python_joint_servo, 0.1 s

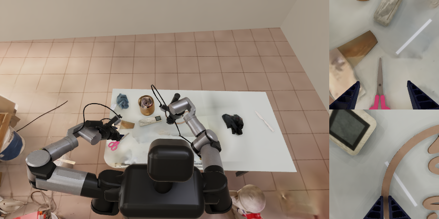R joints -70 -16 34 -46 -49 80 -115, 513 -58 13, 15 21 -97, 83 -55 1, 9. L joints -55 104 -69 -123 97 28 102, 372 268 134, 42 -40 -82, -70 -72 0, 65. Camera -109 4 1286, 49 -1 -87, 1 -100 2
right.servo_j([-1.228, -0.281, 0.589, -0.796, -0.855, 1.390, -2.014])
right.gripper.move(0.009)
left.servo_j([-0.967, 1.820, -1.198, -2.139, 1.701, 0.485, 1.779])
left.gripper.move(0.065)

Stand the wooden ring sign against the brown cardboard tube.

right.servo_j([-1.209, -0.311, 0.553, -0.874, -0.876, 1.412, -1.950])
right.gripper.move(0.000)
left.gripper.move(0.066)
